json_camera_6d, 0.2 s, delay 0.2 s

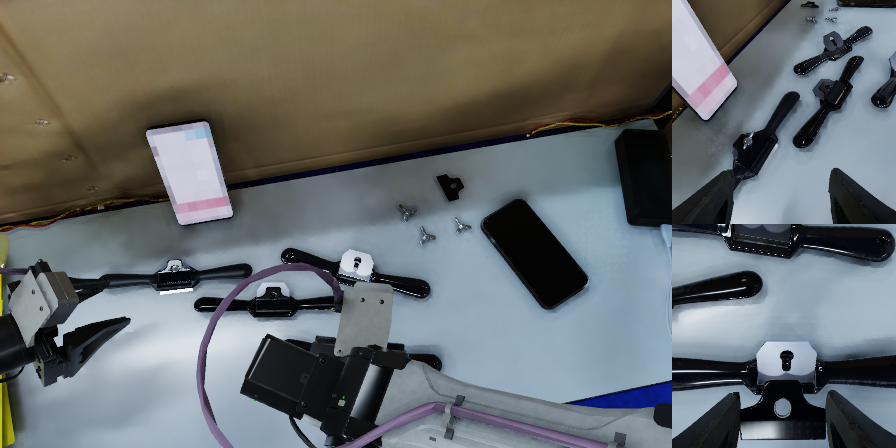R 27 156 668, 6 -4 100, 99 8 -6, 43. L -262 93 649, 74 -28 61, 57 75 -35, 49. Camera 739, 0 -42 -91
{"right": {"position": [0.027, 0.156, 0.668], "rotation": [0.082, -0.996, -0.046, 0.995, 0.084, -0.055], "gripper": 0.043}, "left": {"position": [-0.262, 0.093, 0.649], "rotation": [0.355, -0.603, -0.714, 0.567, 0.746, -0.349], "gripper": 0.049}}

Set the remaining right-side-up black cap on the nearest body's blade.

{"right": {"position": [0.031, 0.157, 0.679], "rotation": [0.088, -0.996, 0.015, 0.995, 0.088, -0.052], "gripper": 0.039}, "left": {"position": [-0.262, 0.093, 0.649], "rotation": [0.354, -0.605, -0.713, 0.567, 0.745, -0.351], "gripper": 0.049}}
